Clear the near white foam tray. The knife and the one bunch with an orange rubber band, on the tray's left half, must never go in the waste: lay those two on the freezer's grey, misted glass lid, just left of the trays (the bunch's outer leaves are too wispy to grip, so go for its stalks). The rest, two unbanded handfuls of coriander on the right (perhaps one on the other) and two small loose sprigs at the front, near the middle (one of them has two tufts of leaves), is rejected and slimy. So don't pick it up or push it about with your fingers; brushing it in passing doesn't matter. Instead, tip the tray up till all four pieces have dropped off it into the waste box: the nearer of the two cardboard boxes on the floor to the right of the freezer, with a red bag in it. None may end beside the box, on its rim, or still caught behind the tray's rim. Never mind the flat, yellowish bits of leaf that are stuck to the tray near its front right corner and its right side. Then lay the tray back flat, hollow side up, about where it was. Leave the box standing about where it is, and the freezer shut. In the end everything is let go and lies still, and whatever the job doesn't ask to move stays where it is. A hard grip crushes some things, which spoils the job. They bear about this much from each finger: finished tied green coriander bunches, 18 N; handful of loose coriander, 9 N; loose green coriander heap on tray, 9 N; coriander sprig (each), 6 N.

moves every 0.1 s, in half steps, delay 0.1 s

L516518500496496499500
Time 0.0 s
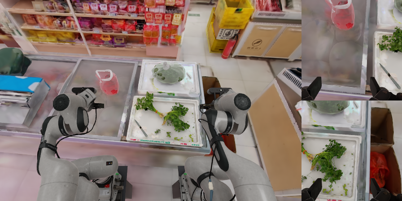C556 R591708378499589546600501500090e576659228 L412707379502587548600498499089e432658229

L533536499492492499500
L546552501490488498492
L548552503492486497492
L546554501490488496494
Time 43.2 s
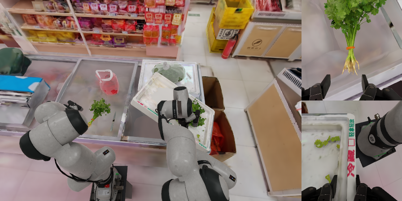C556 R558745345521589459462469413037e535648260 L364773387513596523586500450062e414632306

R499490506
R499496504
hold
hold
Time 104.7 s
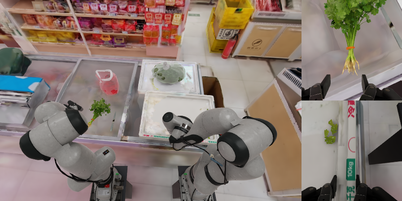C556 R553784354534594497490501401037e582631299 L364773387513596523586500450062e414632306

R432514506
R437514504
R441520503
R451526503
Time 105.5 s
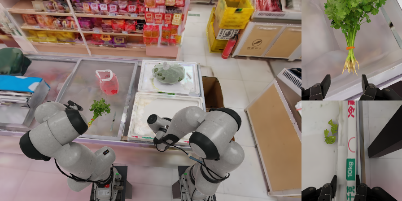C556 R532792355534594497490501401037e558634307 L364773387513596523586500450062e414632306

R486524502
R486520502
R490514502
R493510503
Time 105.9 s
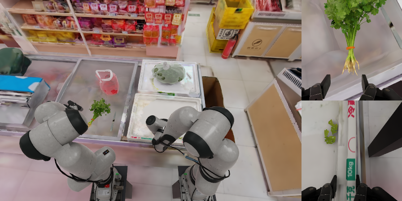C556 R530796355534594497490501401037e553635309 L364773387513596523586500450062e414632306

R494512501
R492514501
R492516501
R495510503
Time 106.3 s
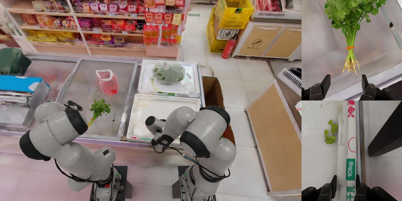C556 R529798355534594497490501401037e551636310 L364773387513596523586500450062e414632306

R497504504
hold
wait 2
R498506500498498500490
R498512500498496500490
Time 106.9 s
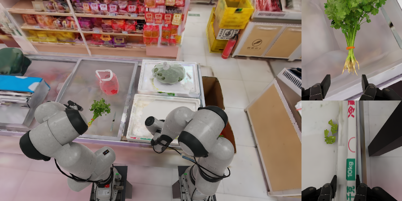C556 R528799355534594497490501401037e549637310 L364773387513596523586500450062e414632306

R498516498
R498518500
R498516500
R498512502
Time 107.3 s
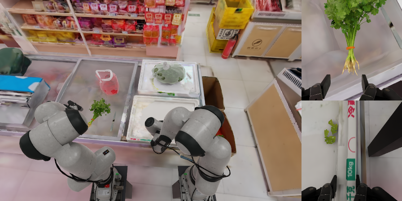C556 R528801354534594497491500400037e547638311 L364773387513596523586500450062e414632306

R500510502
R500510502e479508495
R500512500e477508492
R498510498
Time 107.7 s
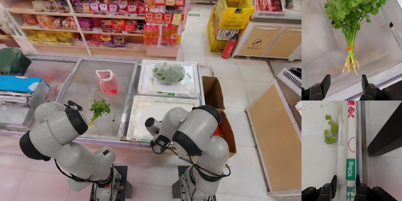C556 R528803355534594497491500400037e544639312 L364773387513596523586500450062e414632306

R502506498
R500500500
R500500500
hold
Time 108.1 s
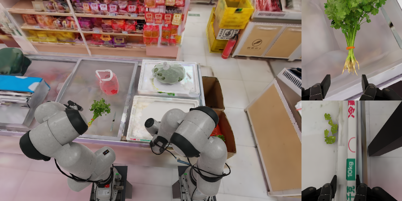C556 R528804355534594497491500400037e542640311 L364773387513596523586500450062e414632306

hold
R500500500500500500524
R500500500500500500524
R500500500500500500524
R500500500500500500516
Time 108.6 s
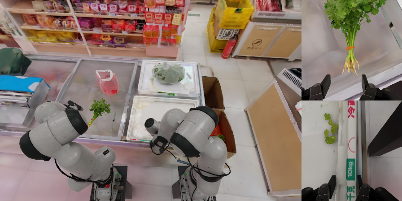C556 R528804355534594497491500400049e542640311 L364773387513596523586500450062e414632306

R500500500500500500506
hold
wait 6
R498486500
R496474499
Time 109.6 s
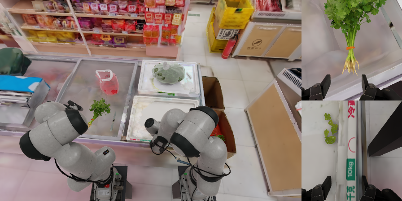C556 R528804355534594497491500400060e543639311 L364773387513596523586500450062e414632306

R494444499
R496428499
R496418499
R496422499
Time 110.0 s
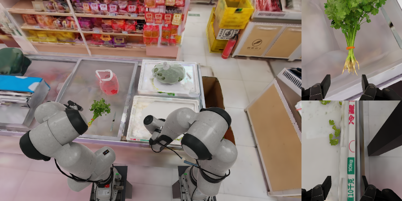C556 R526792355534594497491500400060e553635307 L364773387513596523586500450062e414632306

R498444500
R498460500
R500486500
R500496502
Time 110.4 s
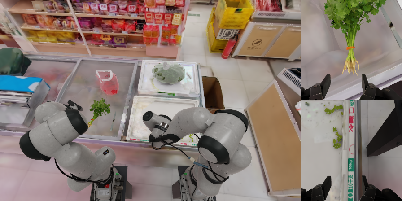C556 R525782354534594497491500400060e565632303 L364773387513596523586500450062e414632306

hold
hold
hold
hold
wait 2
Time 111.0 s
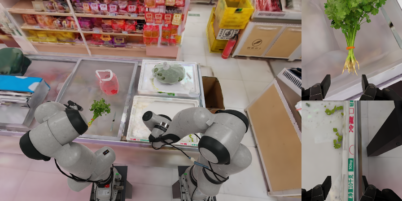C556 R525781354534594497491500400060e565632303 L364773387513596523586500450062e414632306

hold
hold
hold
hold
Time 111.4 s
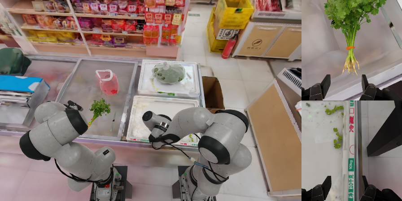C556 R525782355534594497491500400060e565632303 L364773387513596523586500450062e414632306

hold
hold
hold
hold
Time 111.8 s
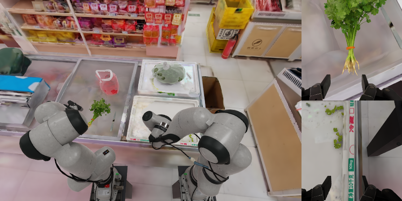C556 R525782355534594497491500400060e565632303 L364773387513596523586500450062e414632306

done
